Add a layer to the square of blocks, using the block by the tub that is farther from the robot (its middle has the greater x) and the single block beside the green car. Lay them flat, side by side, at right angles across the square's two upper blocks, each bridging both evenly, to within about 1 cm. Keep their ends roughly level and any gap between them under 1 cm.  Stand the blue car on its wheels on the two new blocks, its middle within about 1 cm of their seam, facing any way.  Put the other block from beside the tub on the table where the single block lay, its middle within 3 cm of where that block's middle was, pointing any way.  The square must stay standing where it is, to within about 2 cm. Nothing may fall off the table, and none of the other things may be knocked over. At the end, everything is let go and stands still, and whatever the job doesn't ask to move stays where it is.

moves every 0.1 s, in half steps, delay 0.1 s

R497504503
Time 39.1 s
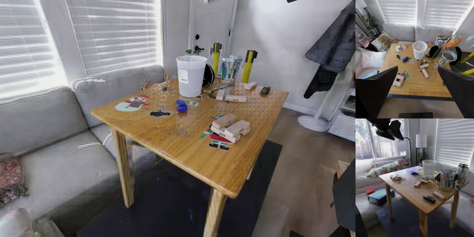C530 R561487366434559546557501582087

R487516516500498494500
R473536531499494485500
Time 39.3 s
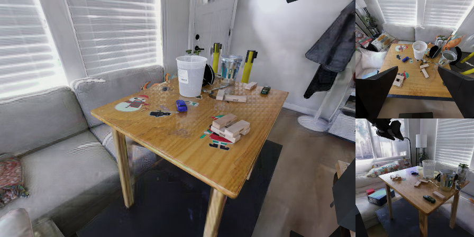C530 R560489367434560546557501582086

R462556548496492478500
R456574559495490474500
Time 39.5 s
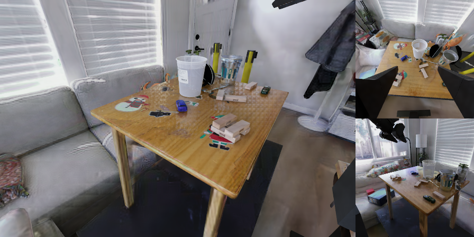C530 R557492370437564544556498583086

R453590569492488473500
R455610574491488471500
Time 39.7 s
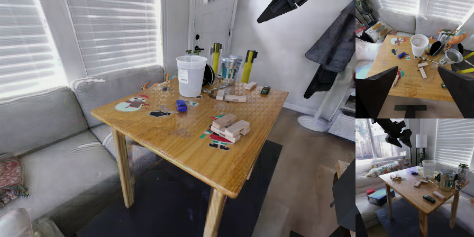C530 R552501377442571540552495585086

R460622577490486472500
R470632573488486474500
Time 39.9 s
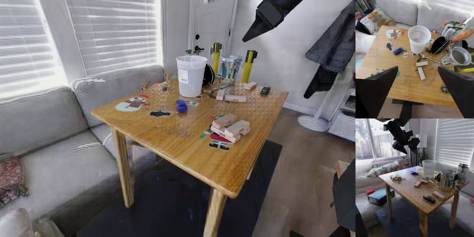C530 R548512384448578535548493588086

R478636568487484477500
R488634560486486480500
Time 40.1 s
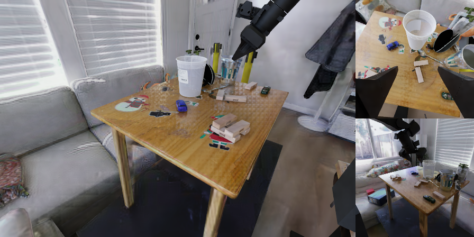C530 R545526391453584528543493590086

R495624549487486481500
R499606539488490485500
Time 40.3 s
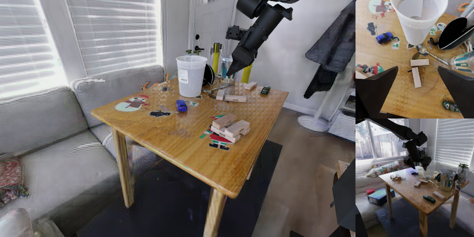C530 R544540397458588522537495593086

R503582526492492490500
R504548516496494495500
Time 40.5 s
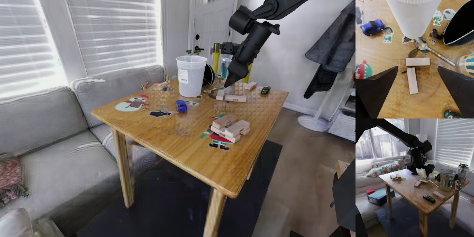C530 R545550400462591517534497594086

R501516508
R500502504
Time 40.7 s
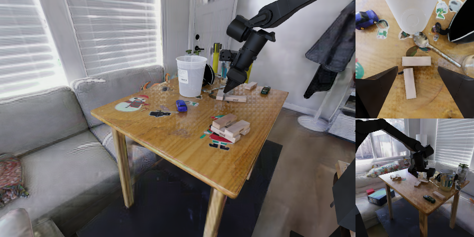C530 R545555401463592515533498595086

hold
hold
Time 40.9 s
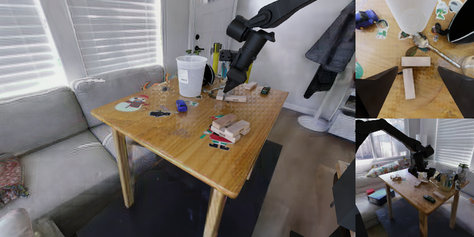C530 R545555401463592515532498595086

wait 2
R493508503
R485518499
R483520500498500501500
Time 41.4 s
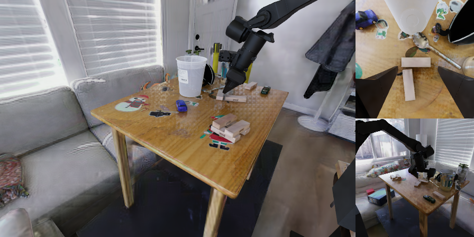C530 R544556401463592515532498595086

R487522500
R489524506
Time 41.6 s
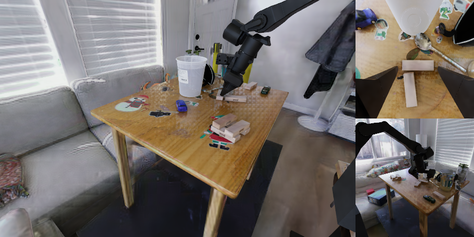C530 R542558401463592514532499595086

R491522505
R494514502
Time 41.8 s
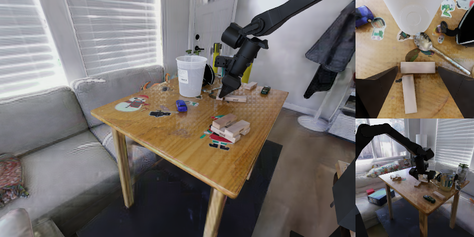C530 R542560402463592514532499595086

R498508501
R498502501501500502480
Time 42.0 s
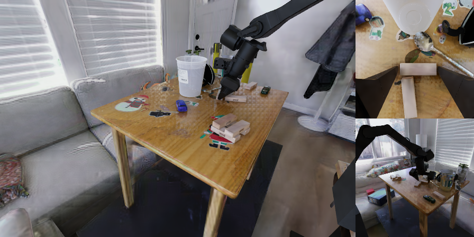C530 R541561402463592514532499595086

R499502498500500500480
R501500497500500500492
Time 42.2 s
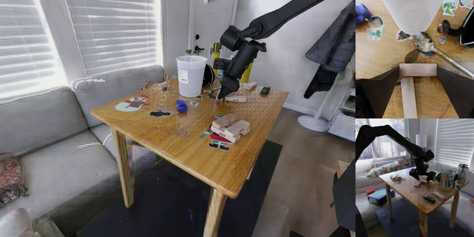C530 R541562402462592514532499595073

R500500500500500500495
R500500500500500500495
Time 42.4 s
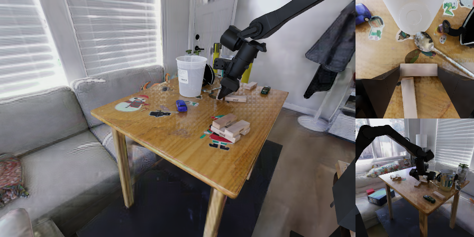C530 R541562402462592514532499595072

R500500500500500500495
R506484498500500500505
R511470496
R507442474500486500500
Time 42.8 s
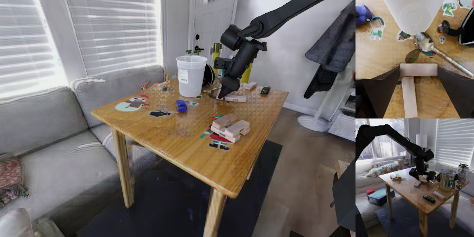C530 R541560402462592514532499595072

R503424456502472499500
R497446469502478499500
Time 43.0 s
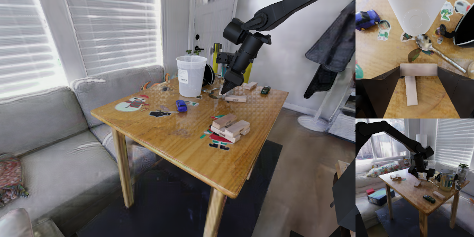C530 R542554399462592512527499596072

R498480490500492500500
hold
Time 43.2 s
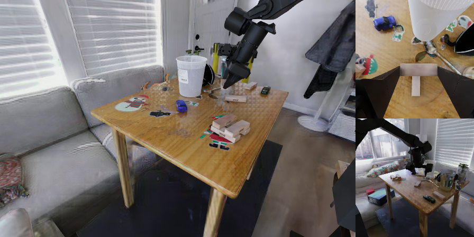C530 R542549396461592510519498598072

hold
hold
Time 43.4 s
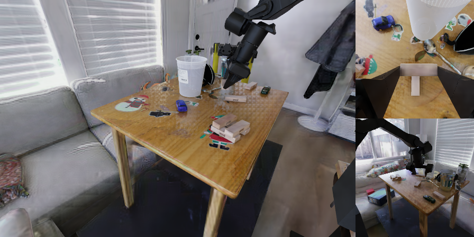C530 R542549396461592510520498598072

hold
R491500476500490500500
R470500413500462500500
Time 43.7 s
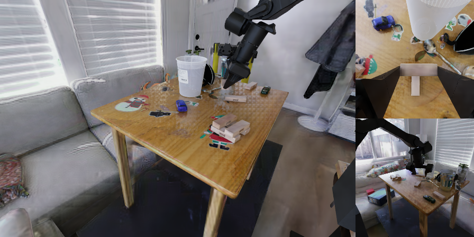C530 R542549396461592509519498598072

R455498340500428500500
R457498288501406502500
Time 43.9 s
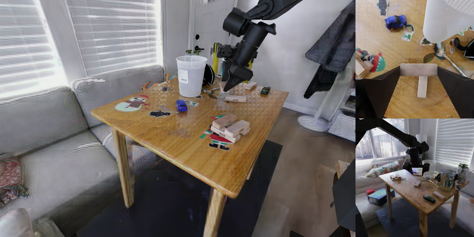C530 R538549385460592503503498600072

R479500277500404504500
R499500308500416506500
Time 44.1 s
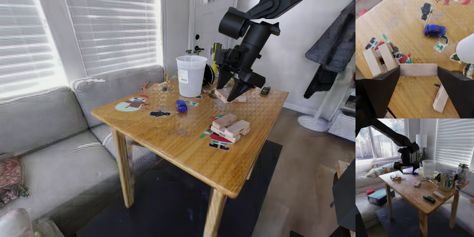C530 R535549363461591489470498595072

R510500377500444504500
R507500450501478502500
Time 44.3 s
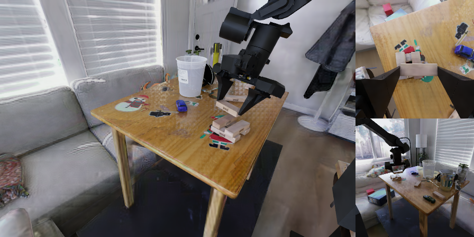C530 R535549342464590477442497581072

R504500492
hold
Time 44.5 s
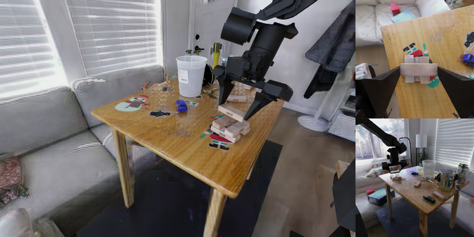C530 R535548341464590477441497581072

hold
hold
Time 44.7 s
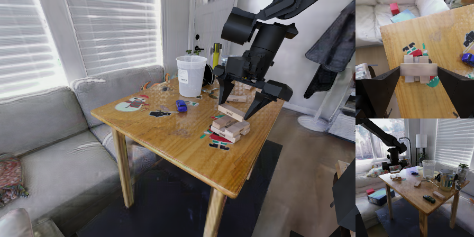C530 R536549341464590477441497581072

hold
R495508493500496500500
R489518489499494498500
R484522487500492500500
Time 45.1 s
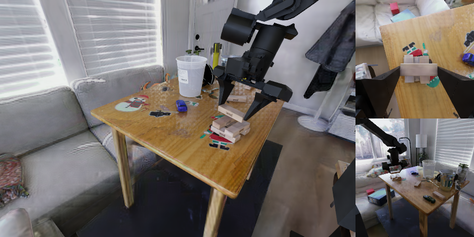C530 R535550341464590476440497580072

R488520492
R495520498
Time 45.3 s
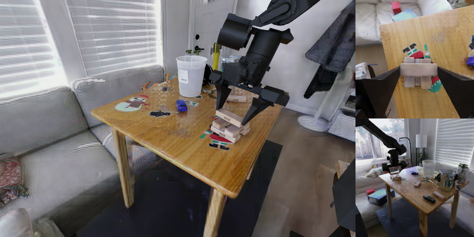C530 R534552339465590475438497578072

R498514501
R497510499
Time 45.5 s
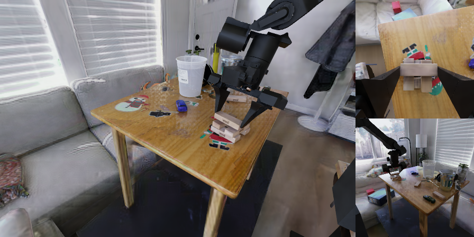C530 R533554339465590475438497578072

R498504501500500500515
R500502500497500499515
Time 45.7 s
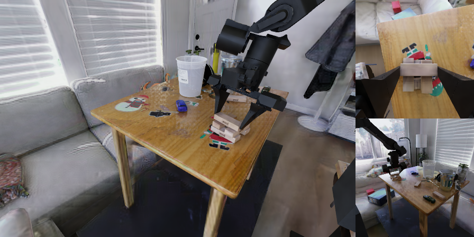C530 R533554339465590475438497578074

R501502502499500498510
hold
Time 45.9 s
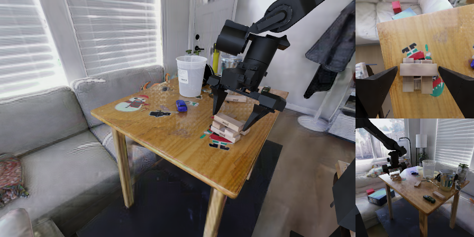C530 R533554339465590475438498578087

hold
hold
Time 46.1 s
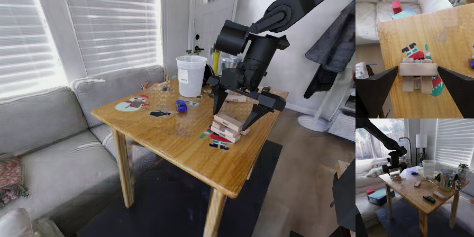C530 R533554339465590475438498578086

hold
R502480499
R501458497
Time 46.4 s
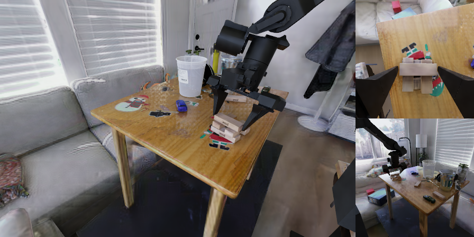C530 R533554339465590475438498578086

R511438517501516502500
R520432537499530503500
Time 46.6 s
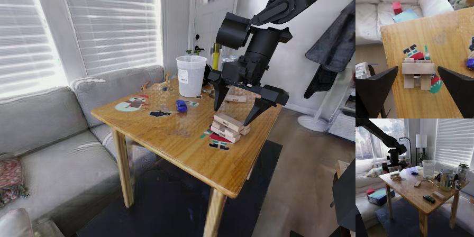C530 R534549339465590475438498579086

R518460530498522501500
R506486511500506500500
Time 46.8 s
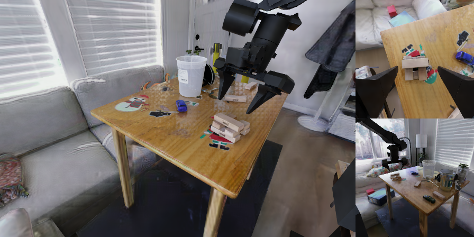C530 R536543343462590479447498585086

hold
hold
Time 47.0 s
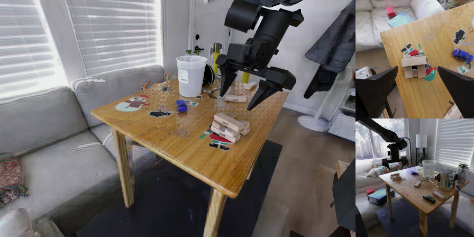C530 R536542344462590479448498585086

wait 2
R501502515500508500500
R504506556500524500500
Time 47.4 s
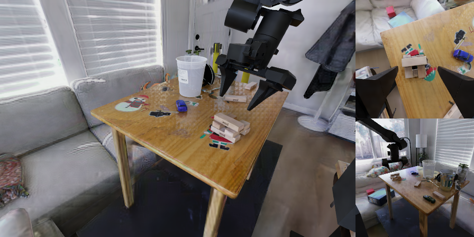C530 R536542344462590479448497585086

R515514610499544498500
R534522660500564496500
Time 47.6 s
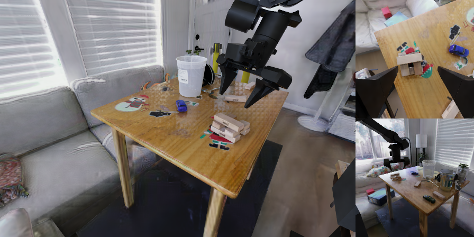C530 R537543351460590483457498590086

R559526693501580497500
R587528711500590500500
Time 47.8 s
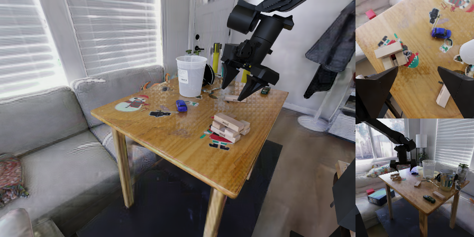C530 R542546373458591496487498599086

R615530711498592501500
R637530696498590501500
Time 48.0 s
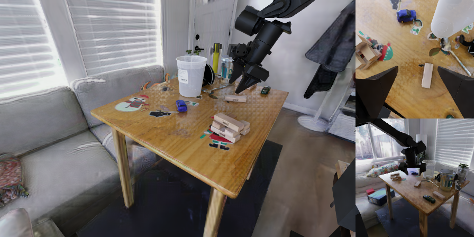C530 R553549395459591510519498598086

R648526673501586502500
R642522641501574504500
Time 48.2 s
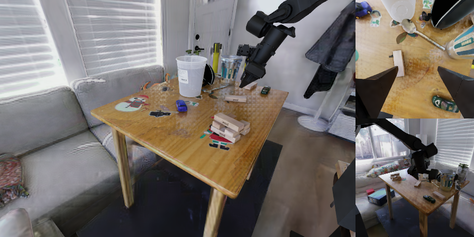C530 R564552409462591519542498591086

R616518600501556502500
R574512556500534500500
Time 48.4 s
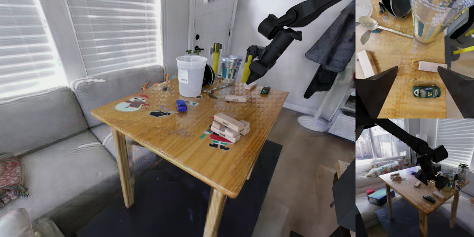C530 R578554423467590528563499578086

R529504521500514500500
R503500503
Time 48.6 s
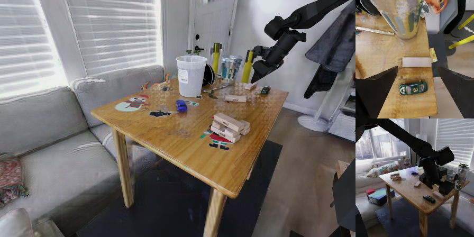C530 R585555427470590531570498571086

hold
hold
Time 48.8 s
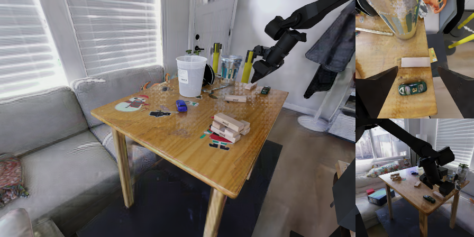C530 R585555427470590531570498571086

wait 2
R494512500503498503500
R486520503506496504500
R487522505506496504500
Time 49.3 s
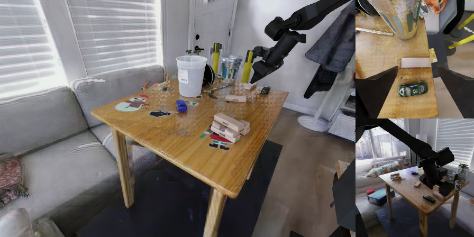C530 R584556428469590532570498572086

R488522507
R490524508
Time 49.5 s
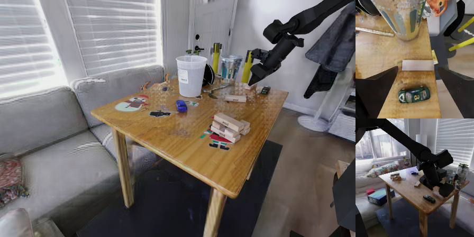C530 R582559428467588533569498573086

R492522507
R496512506
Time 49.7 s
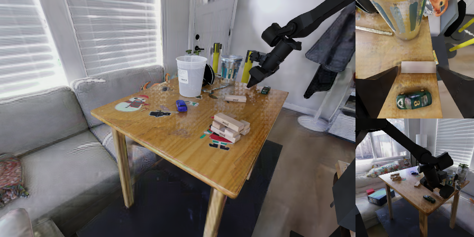C530 R581561429467589533568498573086

R498506505
R499504503500500500481
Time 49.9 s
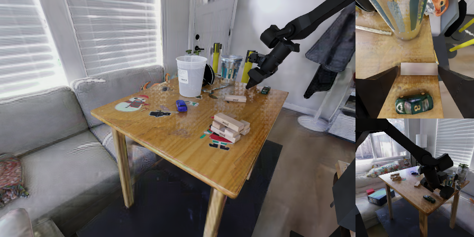C530 R581562429467588533568498573086

R500502500500500500481
R500500500500502500492
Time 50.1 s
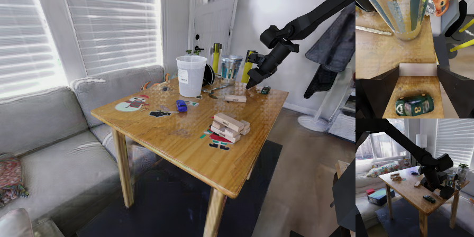C530 R581562429467588533568498573073

R500500500500500500495
R500500500500500500495
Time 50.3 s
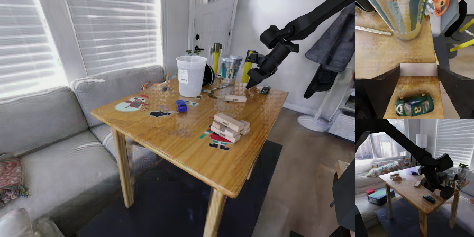C530 R581562429467588533568498573072

R500500500500500500495
R504486494500500500505
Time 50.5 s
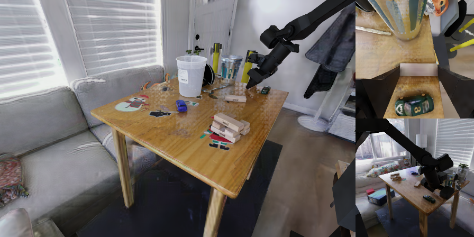C530 R581562429467588533569498573072

R511472489
R501442474500486500500
